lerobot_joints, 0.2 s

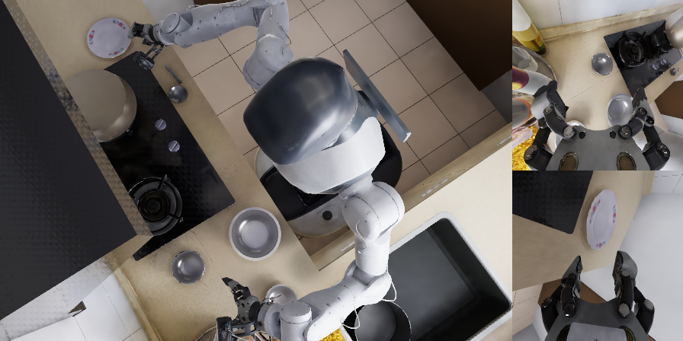R joints 43 44 -38 -105 -97 -24 34, 257 -730 279, 52 -63 -58, 38 -45 81, 58. L joints 67 -54 -98 -116 19 0 -82, 458 238 428, 56 -56 -61, -46 -82 33, 121. Camera 299 158 1574, -11 -16 -98, -84 54 0
{"right_j1.pos": 42.5, "right_j2.pos": 44.4, "right_j3.pos": -38.2, "right_j4.pos": -105.1, "right_j5.pos": -97.2, "right_j6.pos": -23.6, "right_j7.pos": 33.9, "right_grip.pos": 48, "left_j1.pos": 66.8, "left_j2.pos": -54.0, "left_j3.pos": -98.1, "left_j4.pos": -116.1, "left_j5.pos": 19.1, "left_j6.pos": -0.4, "left_j7.pos": -81.5, "left_grip.pos": 100}

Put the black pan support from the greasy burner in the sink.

{"right_j1.pos": 42.5, "right_j2.pos": 44.4, "right_j3.pos": -38.2, "right_j4.pos": -105.1, "right_j5.pos": -97.2, "right_j6.pos": -23.6, "right_j7.pos": 33.9, "right_grip.pos": 48, "left_j1.pos": 57.7, "left_j2.pos": -52.8, "left_j3.pos": -88.1, "left_j4.pos": -113.7, "left_j5.pos": 22.5, "left_j6.pos": 5.3, "left_j7.pos": -82.3, "left_grip.pos": 100}
